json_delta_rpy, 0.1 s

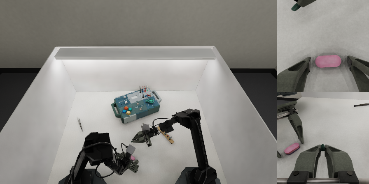R 262 32 55, -24 88 -41, 97 25 -2, 6. L 160 51 17, 50 -31 -81, -51 -86 1, 60. Camera -127 18 975, 67 -1 -74, -1 -100 1

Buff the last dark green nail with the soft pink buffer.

{"right": {"grip": 0.00}, "left": {"position": {"x": 0.2, "y": 0.2, "z": 7.7}, "grip": 0.88}}
